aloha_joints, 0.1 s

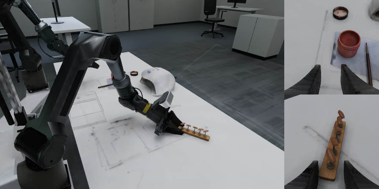R joints 32 133 -62 90 -61 -28, 431 -269 9, 61 -65 -45, -73 -68 1, 31. L joints -16 78 -11 -36 -29 14, 288 282 103, 79 9 -61, 11 -99 0, 25. Camera 58 -661 458, 42 76 -50, 88 -48 0
[-0.283, 1.366, -0.193, -0.621, -0.504, 0.250, 0.25, 0.550, 2.324, -1.080, 1.566, -1.068, -0.480, 0.32]

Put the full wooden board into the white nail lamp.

[-0.283, 1.366, -0.193, -0.621, -0.504, 0.250, 0.27, 0.554, 2.306, -1.054, 1.563, -1.065, -0.464, 0.26]
